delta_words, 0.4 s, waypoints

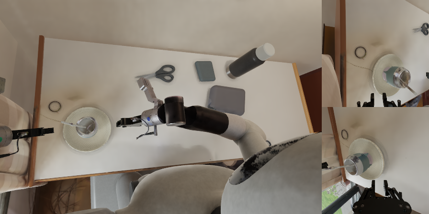R 82 723 113, -50 86 -4, 86 50 7, 21. L -176 724 78, 48 85 21, 86 -50 7, 21. Camera 850, 30 92 25, 95 -31 0

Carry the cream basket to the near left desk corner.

done
